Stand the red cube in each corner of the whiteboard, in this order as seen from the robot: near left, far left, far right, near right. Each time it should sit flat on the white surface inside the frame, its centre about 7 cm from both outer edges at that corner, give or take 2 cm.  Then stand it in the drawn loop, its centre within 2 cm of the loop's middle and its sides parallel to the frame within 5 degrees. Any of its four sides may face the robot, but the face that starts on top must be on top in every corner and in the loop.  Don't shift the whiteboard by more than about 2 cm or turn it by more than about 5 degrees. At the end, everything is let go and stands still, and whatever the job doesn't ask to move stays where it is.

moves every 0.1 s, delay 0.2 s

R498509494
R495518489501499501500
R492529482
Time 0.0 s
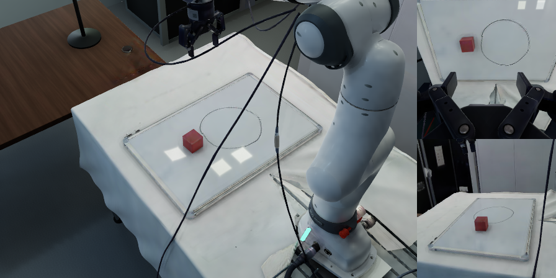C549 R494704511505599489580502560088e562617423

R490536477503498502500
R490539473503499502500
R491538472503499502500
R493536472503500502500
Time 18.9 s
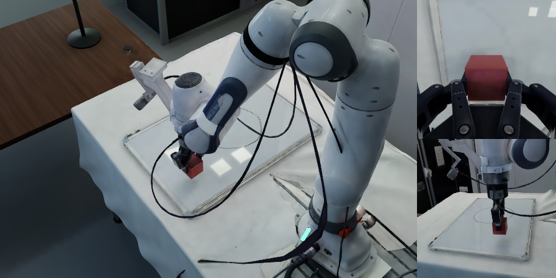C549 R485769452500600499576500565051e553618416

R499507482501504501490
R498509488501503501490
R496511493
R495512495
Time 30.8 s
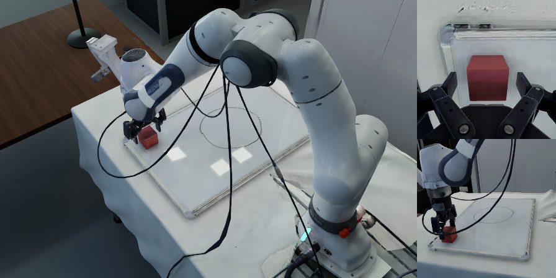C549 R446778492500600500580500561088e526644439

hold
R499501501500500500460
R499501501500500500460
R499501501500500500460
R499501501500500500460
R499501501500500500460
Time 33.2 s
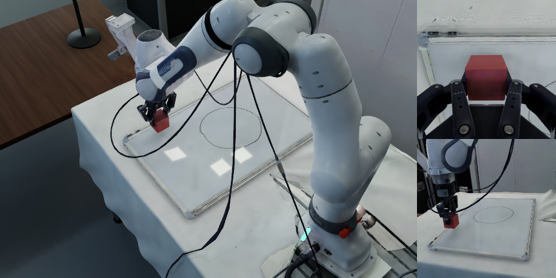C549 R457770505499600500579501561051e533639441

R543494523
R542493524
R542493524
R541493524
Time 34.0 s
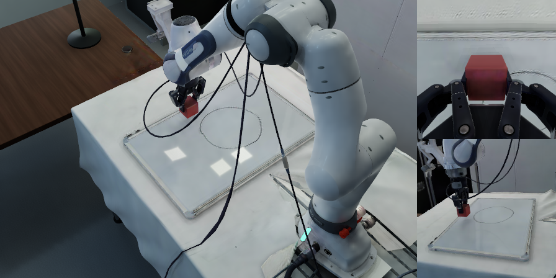C549 R482770522500600499579500561051e542636446

R541494525
R540494525
R540494525
R539495526
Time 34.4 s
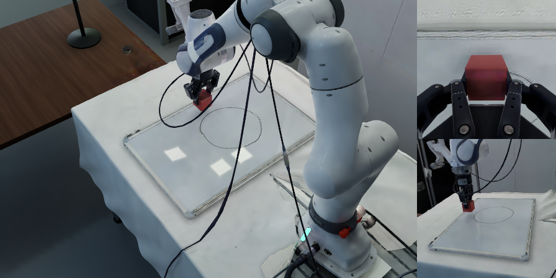C549 R494770531500600499579500561051e546636449

R538495527
R538495529
R537495530
R536496531
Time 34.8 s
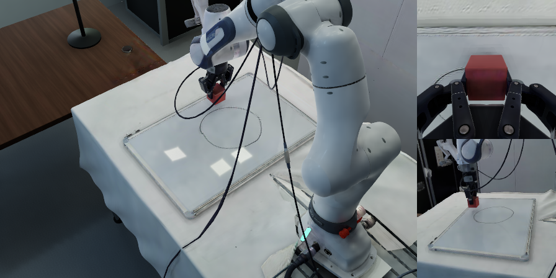C549 R506769538500600499579500561051e550636452

R536498532
R536500533
R536502533
R533505531
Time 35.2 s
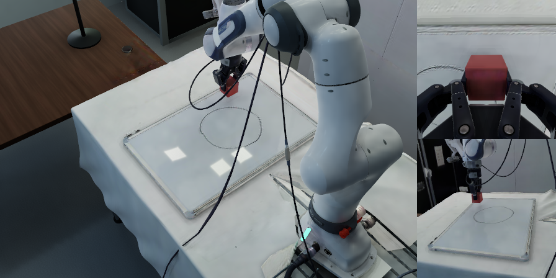C549 R518768547499600501580500561051e554636454

R531507529
R527510526
R522513523
R514511517
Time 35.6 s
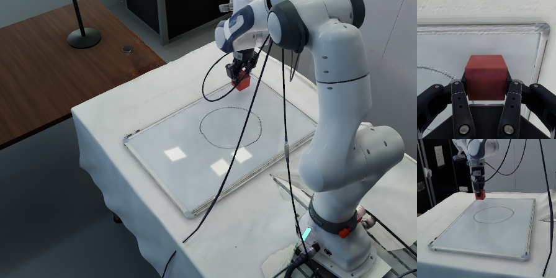C549 R529768555499600501580500561051e557639458

R509513513
R505514509
R504514508
R504513507
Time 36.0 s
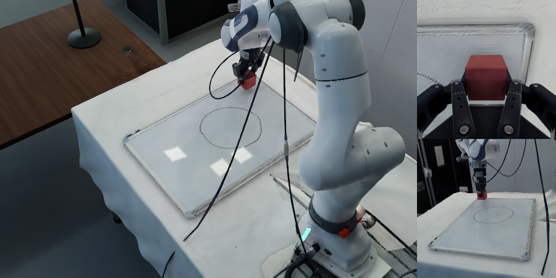C549 R535772559499600501580500560051e559642461

R503509507
R503509507
R502509507
R501510507
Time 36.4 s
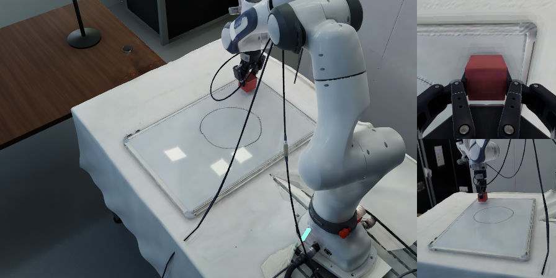C549 R535775560500600500580501561051e559644463

R501510507
R500509507
R500507508
R500505508
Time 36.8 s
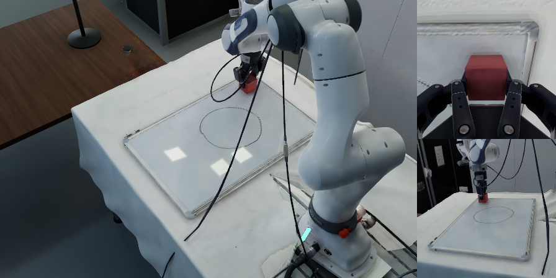C549 R536777560500600499580501561051e558645464

R500503507
R500502507
R500502507
R501502506
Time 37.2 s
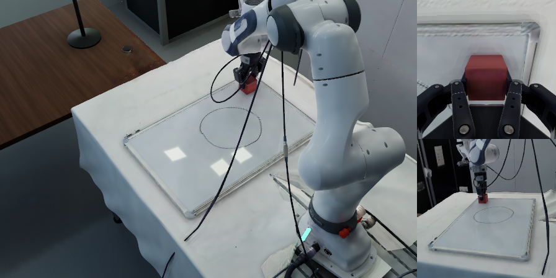C549 R536778560500600499580501561051e558646464

R501502505501500499537
R501502502500500499537
R500502500500500499537
R500502499500499500530
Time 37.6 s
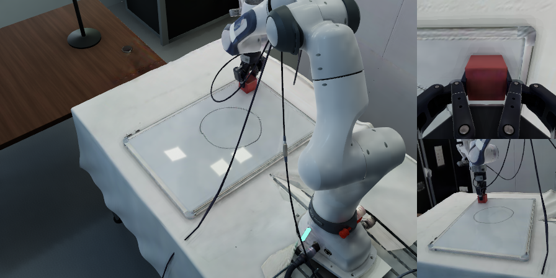C549 R536778562500600500580500560054e558647465

R499501498500499500517
hold
hold
hold
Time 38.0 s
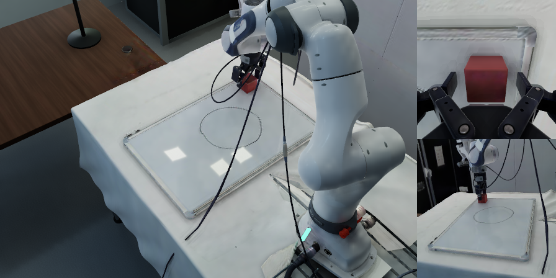C549 R536779562500600499579500561088e558647465

hold
hold
R501498499
R500499499
R500499499
R500499498
R500499498
R500499498
R500499498
R500499498
R500499498
R500499498
R500499498
R500499498
R500499499
R500498499
R500498499
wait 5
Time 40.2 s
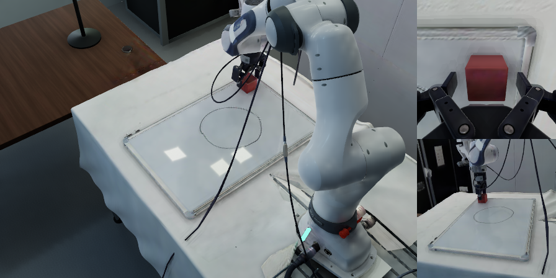C549 R536778562500600500579500561088e558647465

R500501500500500500460
R500501500500500500460
R500501500500500500460
R500500501500500500460
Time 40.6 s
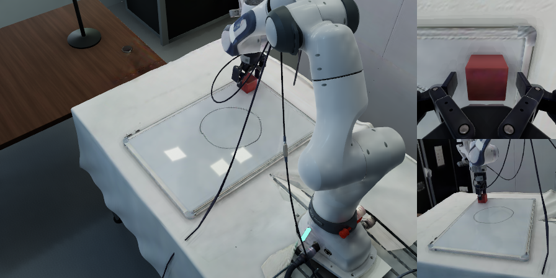C549 R536778561500600500579500561079e558647465

R499500501500500500460
R499500501500500500460
R500500501500500500460
R500500501500500500460
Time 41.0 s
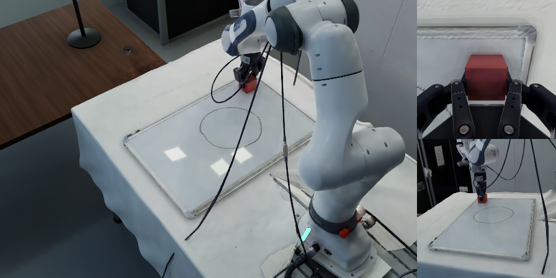C549 R536778561500600500579500561051e558647465

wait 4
R500493500
R501485499
R511474486
R521464472
R531469459
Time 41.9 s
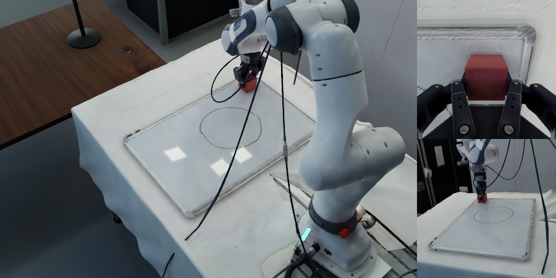C549 R536777562500600500579500561051e558645464

R537476452
R538485451
R537493452
R536497453
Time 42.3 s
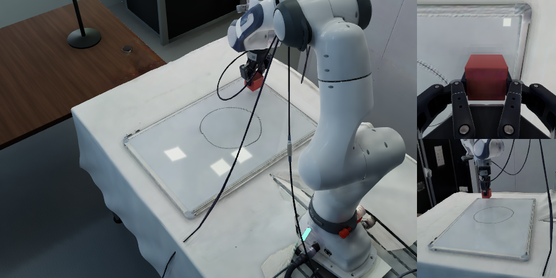C549 R542770554500600500579501561051e561637458

R534497456
R534496456
R534494457
R533493458
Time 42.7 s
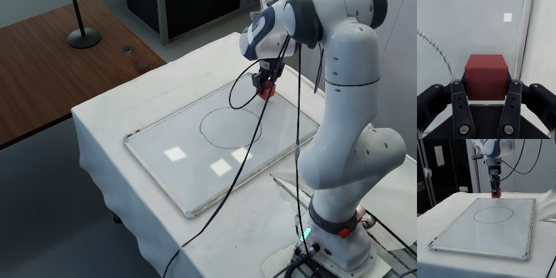C549 R552770541500600499579501561051e565630451

R533493458
R533493457
R532494459
R530495461
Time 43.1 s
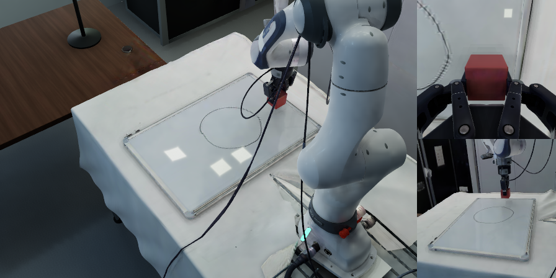C549 R561770530500600499579501561051e569625444

R528496463
R525500467
R522503472
R516502480
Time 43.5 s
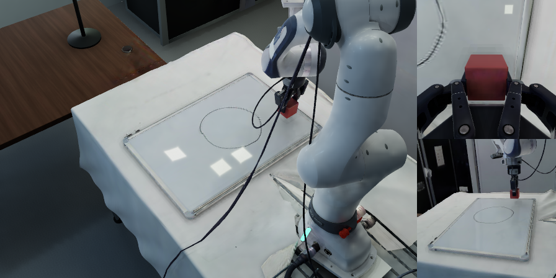C549 R569770519500600499579501561051e572622439

R512505487
R508506492
R507507495
R506507496
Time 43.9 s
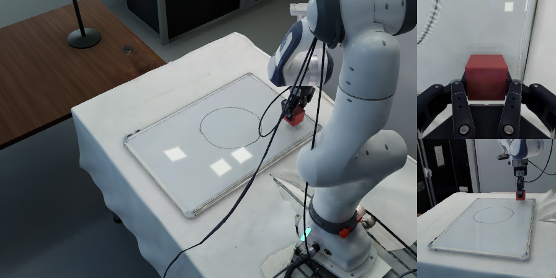C549 R573773512500600499579501561051e574621436

R505506498
R504508500
R503509502
R503512502
